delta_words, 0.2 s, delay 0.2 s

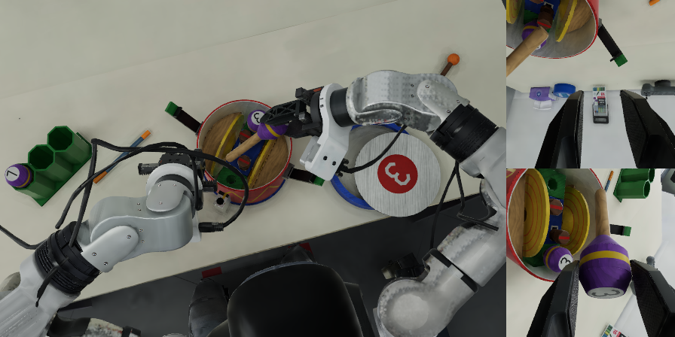R 34 722 227, -75 67 2, -65 -74 16, 36. L -95 710 178, 1 76 65, -100 4 -3, 27. Camera 932, 0 98 22, 100 0 0

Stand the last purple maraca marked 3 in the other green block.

R left 12 up 5 near 1 tipaway 11 ccw 2 tipright 7 close 36 L left 14 down 7 away 4 tipnear 3 ccw 10 tipright 7 open 1
